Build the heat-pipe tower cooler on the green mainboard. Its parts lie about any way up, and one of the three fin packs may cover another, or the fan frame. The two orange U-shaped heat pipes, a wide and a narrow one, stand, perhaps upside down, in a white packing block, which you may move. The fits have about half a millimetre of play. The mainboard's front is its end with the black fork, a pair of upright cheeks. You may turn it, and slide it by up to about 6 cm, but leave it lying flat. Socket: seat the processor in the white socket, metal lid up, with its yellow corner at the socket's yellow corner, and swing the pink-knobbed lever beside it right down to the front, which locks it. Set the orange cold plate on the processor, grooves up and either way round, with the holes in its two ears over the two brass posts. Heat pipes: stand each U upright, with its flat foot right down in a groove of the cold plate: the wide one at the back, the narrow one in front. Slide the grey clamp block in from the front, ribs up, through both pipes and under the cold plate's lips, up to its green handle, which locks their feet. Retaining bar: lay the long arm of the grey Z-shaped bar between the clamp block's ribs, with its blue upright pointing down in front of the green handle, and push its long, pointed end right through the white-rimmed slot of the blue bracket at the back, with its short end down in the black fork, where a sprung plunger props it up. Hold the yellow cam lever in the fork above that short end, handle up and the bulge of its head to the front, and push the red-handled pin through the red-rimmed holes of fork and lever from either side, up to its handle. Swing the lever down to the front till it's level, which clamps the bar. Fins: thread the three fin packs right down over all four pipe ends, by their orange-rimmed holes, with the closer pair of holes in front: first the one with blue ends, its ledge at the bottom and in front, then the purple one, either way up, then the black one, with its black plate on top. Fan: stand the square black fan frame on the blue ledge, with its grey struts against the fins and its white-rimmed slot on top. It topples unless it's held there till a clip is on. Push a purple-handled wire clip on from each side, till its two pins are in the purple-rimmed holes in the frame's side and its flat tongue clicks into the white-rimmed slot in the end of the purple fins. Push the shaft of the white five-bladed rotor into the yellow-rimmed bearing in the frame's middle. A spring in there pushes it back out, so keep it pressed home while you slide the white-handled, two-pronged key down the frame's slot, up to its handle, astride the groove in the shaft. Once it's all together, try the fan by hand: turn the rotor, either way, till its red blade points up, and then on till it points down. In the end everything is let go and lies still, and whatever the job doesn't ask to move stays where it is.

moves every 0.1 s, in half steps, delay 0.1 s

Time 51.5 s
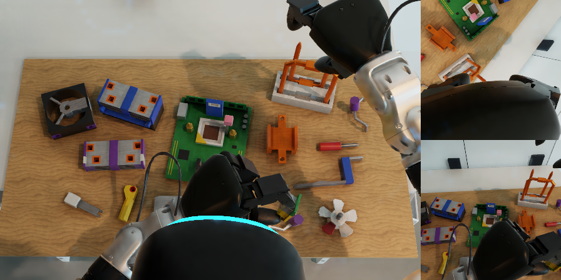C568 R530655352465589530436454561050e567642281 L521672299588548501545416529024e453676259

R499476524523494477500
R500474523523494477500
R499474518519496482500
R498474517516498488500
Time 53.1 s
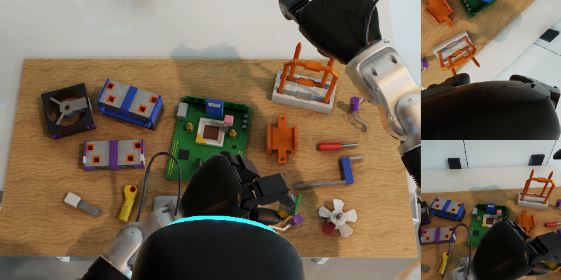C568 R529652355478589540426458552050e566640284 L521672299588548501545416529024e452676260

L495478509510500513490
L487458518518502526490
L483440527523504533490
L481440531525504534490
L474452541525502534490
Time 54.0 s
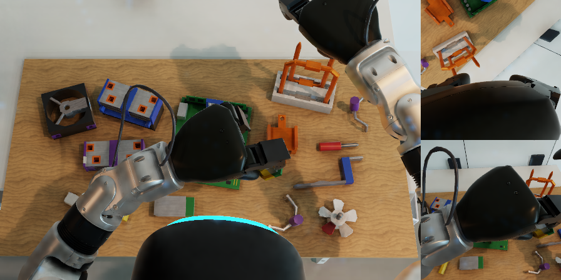C568 R529652355478589540426458553050e566640284 L514659311565575513575434506024e447668277

L467502552512500521490
L462504561517500525490
L467502555516500520490
L465504556517500522490
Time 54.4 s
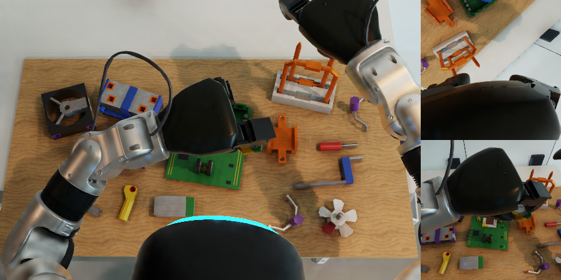C568 R529652355478589540426458553050e566640284 L509661320553583519585447499024e444662284

L460508565520500525490
L464506557517498522490
L467524552516500523490
L467534555520500528490
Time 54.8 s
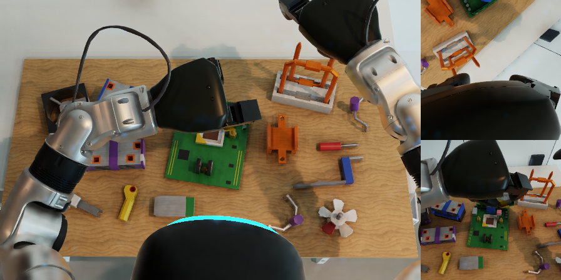C568 R529652355478589540426458553050e566640284 L503664329540587527591460492024e443656289

L469528548517500525490
L473540540515500522490
L476552534516500520490
L479558535519498523490
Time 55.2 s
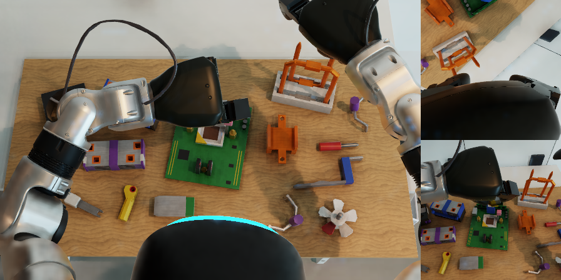C568 R529652355478589540426458552050e566640284 L499673335528590534596475488024e444654291

L485562530519500521490
L487566528519500521490
L484570528518498519490
L487564526515498516490
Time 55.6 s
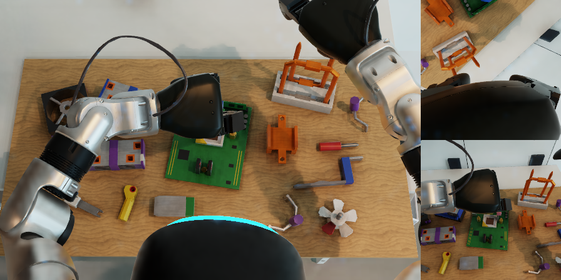C568 R529652355478589540426458552050e566640284 L497686337517590541598489485024e446655291

L489554522513498513490
L491542520510498510490
L492532519511498507490
L494524518509498505490
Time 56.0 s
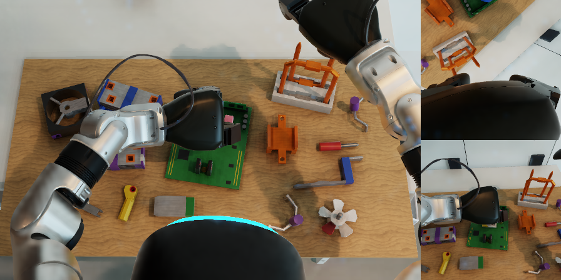C568 R529652355478589540426458552050e566640284 L496696339511589545599496484024e448657291

L494518515508498504490
L494510515505498503490
L496506514e500488510
L496506511e500486510
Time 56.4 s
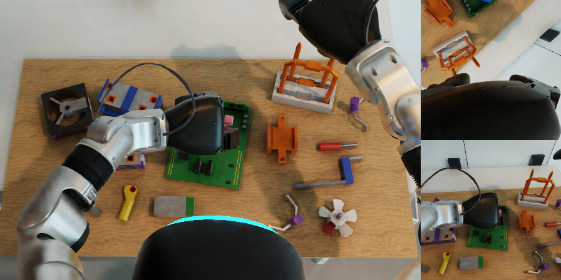C568 R529652355478589540426458552050e566640284 L496700339508588547599499483024e450658291

L499504511
L497504512
L497500515504496499490
L501494514506498498490
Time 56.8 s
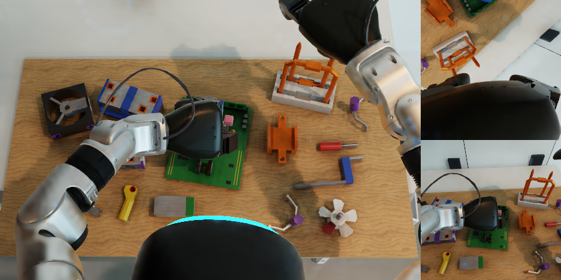C568 R529652355478589540426458552050e566640284 L495703339509588546599499484024e450657292

L498492514
L498490514
L497490512
L497490512
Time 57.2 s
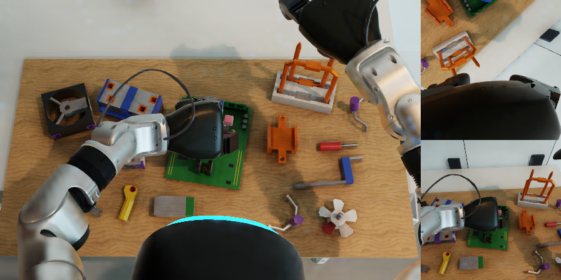C568 R529652355478589540426458552050e566640284 L496703339509588547599498483024e450657292

L499490511
L499490511
L500492510
L499494508
L500498503
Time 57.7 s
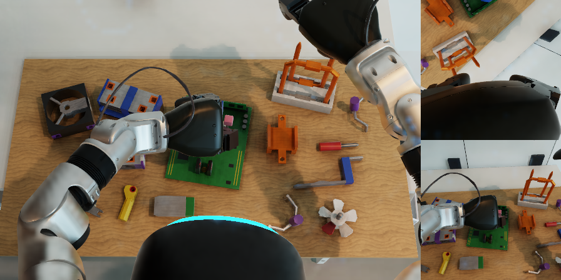C568 R529652355478589540426458552050e566640284 L495702340509587548599499484024e450657292

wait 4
L500504500
L500508500
L499512498
L499512498
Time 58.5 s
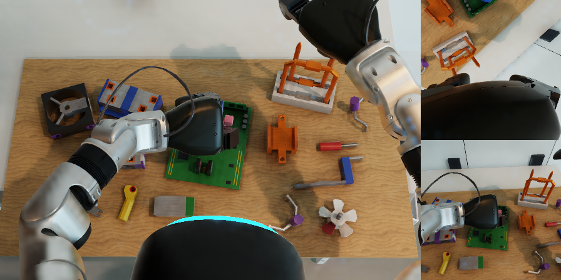C568 R529652355478589540426458552050e566640284 L496702341509587549599498484024e451657292

L499514498
L499516496
L498514497
L498508497e499494506
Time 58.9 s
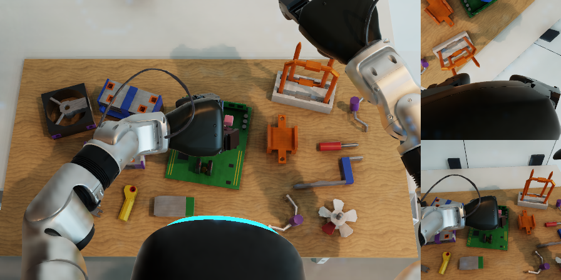C568 R529652355478589540426458552050e566640284 L496704341509587549599498484024e452658292

L498508497e499492506
L499504496
L498504497
L497502500
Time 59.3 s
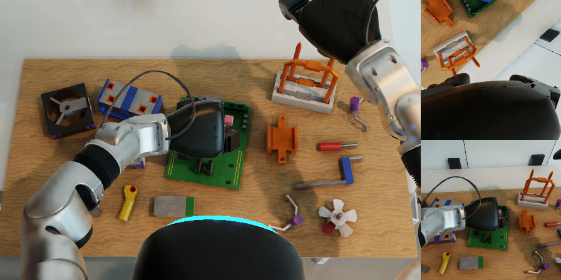C568 R529652355478589540426458552050e566640284 L496705340509587549599498484024e452657293

L497502500
L497502500
hold
L498500501500500500514
L500500500500500500512
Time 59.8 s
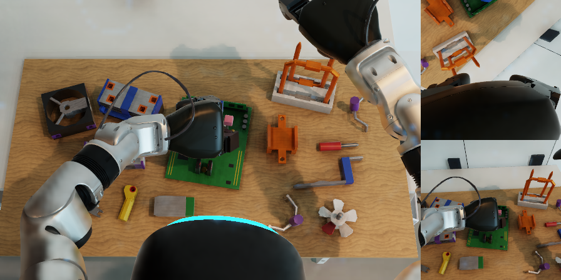C568 R529652355478589540426458552050e566640284 L496705340509587548599498484024e452657293

L500500500500500500508
L500500500500500500505
L500494497
L499486493
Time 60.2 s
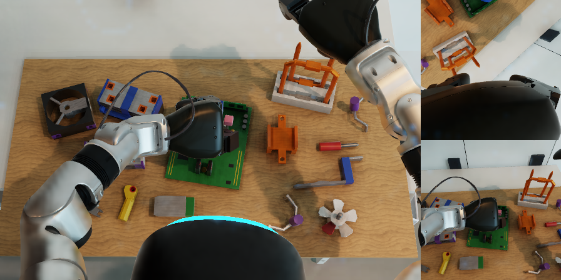C568 R529652355478589540426458552050e566640284 L496705340509587549599499484025e451657292

L500476484
L502470480
L504464479
L505462478
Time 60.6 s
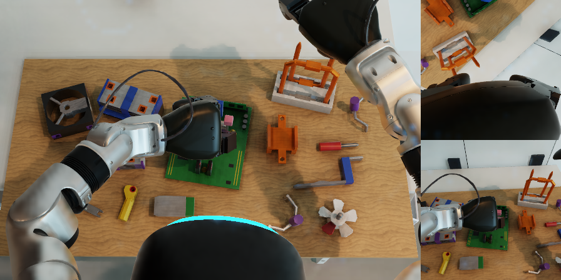C568 R529652355478589540426458552050e566640284 L495700338508587549599500484025e447656291

L505474483
L508486491
L504496499
hold
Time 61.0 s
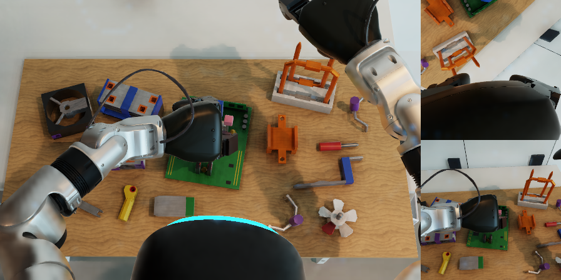C568 R529652355478589540426458552050e566640284 L495697336509587549599499484025e444655290

hold
L499486496
L498474491
L480440488497492493500
L463414489493486488500
